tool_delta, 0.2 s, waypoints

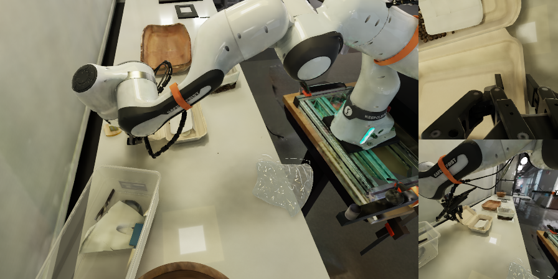R -225 631 577, 14 92 37, -2 38 -93, 31. Camera 716, 0 75 66, 100 0 0

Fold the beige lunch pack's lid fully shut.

R498511505500499500470
